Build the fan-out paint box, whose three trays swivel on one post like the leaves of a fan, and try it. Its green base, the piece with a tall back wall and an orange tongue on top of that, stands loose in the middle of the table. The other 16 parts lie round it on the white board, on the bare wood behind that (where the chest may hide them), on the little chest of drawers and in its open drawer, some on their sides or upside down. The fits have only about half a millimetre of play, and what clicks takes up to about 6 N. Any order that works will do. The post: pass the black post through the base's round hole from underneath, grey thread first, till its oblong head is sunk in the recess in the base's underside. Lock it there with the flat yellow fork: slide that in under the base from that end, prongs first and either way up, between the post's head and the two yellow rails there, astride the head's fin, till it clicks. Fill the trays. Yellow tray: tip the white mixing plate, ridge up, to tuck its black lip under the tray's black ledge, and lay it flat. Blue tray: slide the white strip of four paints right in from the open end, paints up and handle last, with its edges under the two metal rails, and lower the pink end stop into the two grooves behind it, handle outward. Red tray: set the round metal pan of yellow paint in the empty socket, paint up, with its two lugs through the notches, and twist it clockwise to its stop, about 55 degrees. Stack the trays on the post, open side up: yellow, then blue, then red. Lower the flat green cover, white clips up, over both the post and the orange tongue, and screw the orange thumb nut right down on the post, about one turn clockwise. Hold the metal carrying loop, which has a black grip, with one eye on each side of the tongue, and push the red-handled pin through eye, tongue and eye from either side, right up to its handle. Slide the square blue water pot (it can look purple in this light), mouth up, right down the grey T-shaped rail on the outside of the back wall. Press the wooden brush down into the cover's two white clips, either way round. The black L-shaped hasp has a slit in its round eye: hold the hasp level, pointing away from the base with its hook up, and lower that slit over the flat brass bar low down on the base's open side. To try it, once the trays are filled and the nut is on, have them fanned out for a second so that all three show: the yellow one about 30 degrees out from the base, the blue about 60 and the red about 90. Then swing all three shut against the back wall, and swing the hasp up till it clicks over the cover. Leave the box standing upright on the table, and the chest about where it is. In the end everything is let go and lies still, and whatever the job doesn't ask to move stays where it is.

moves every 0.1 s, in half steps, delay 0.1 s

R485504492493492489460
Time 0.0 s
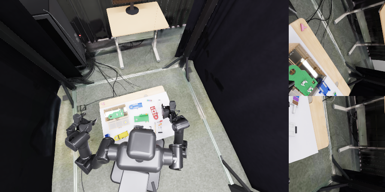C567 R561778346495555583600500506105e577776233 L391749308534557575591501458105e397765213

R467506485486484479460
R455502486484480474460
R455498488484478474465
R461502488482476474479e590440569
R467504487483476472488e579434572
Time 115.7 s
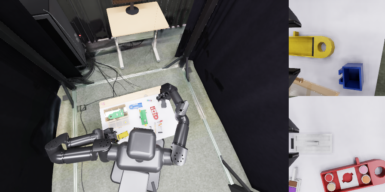C567 R548804359500600501400501494024e571717299 L437804263524597510461500592069e363703236

R500522484 L489522491
R499520486 L491518491
R499518488 L493518491
R499512490 L495510493
R501512494 L496510496
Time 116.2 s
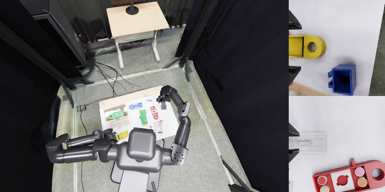C567 R548808356500600501400500494020e575719297 L435808262523597510461500592067e363703236

R500514496 L496512496
R499514494 L496514496
R499514494 L496512496
R501514494 L496512498
R500512496 L498510496
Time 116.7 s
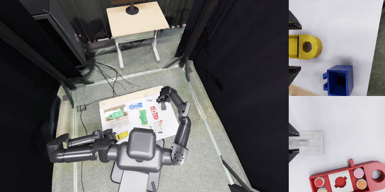C567 R548810355500600501400500494020e575720297 L434811262523597510461500592067e363703236

R500512496 L498510496
R500512496 L498508498e501494508
R500510496 L498506498e501492508
R500508496 L498506498
R500510498 L498506500
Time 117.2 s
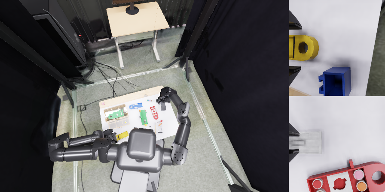C567 R548812355500600501400500494020e575721297 L434812261523597509461501592067e363704238

R500510498 L500506500
R500510496 L500506498
R500508496 L500506498
R500510496 L498506498
R500510498 L500504498
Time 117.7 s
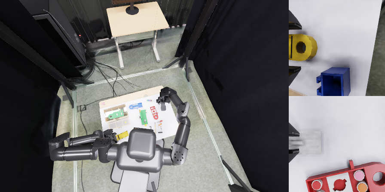C567 R548813355500600501400500494020e575722297 L434814262523597510461500592067e363705239

R500510498 L500504498
R500508496 L500506498
R500508496 L498506498
R502510496 L498506498
R502510498 L500506500
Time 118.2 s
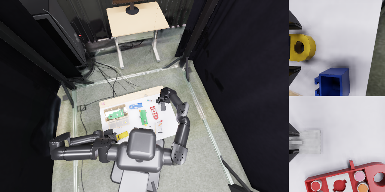C567 R548814355499600501400500494020e574722297 L434815261523597510461500592067e363705239

R500508496 L500504498
R500506496
R500504496
R500504498
R500504498
R500504496
R500504496
